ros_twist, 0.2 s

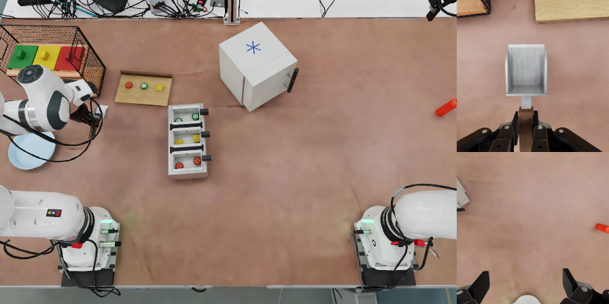R 474 -533 502, -4 0 -100, 7 -100 0, 89. L 383 554 80, 7 -2 -100, -14 -99 1, 19. Camera -90 27 1044, 34 0 -94, 0 -100 0

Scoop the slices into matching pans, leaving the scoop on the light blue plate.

right_twist: {linear: {x: 0.000, y: 0.000, z: 0.000}, angular: {x: 0.00, y: 0.00, z: 0.00}}
right_gripper: {position: 0.089}
left_twist: {linear: {x: 0.103, y: -0.085, z: 0.031}, angular: {x: 0.03, y: 0.42, z: 0.05}}
left_gripper: {position: 0.000}
